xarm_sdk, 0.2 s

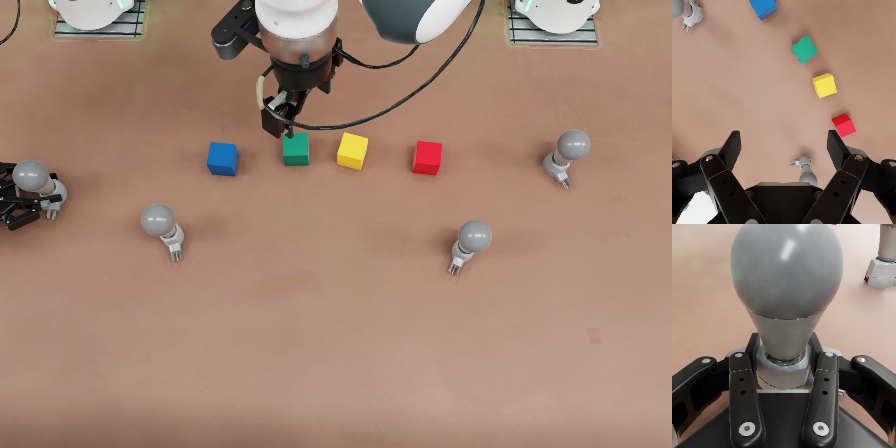R 452 -530 33, -33 90 -30, 94 35 0, 45. L 453 -19 334, 0 0 -100, -81 59 0, 87. Camera 859 22 1042, -31 0 -95, 0 100 1
right.set_servo_cartesian([452.0, -529.9, 33.4, 179.4, -72.7, 110.9])
right.set_gripper_position(440)
left.set_servo_cartesian([453.2, -18.7, 333.6, -179.9, -0.2, -125.9])
left.set_gripper_position(845)

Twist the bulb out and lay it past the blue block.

right.set_servo_cartesian([453.6, -531.0, 36.9, 180.5, -73.0, 109.3])
right.set_gripper_position(51)
left.set_servo_cartesian([453.3, -18.5, 333.5, -179.9, -0.1, -125.8])
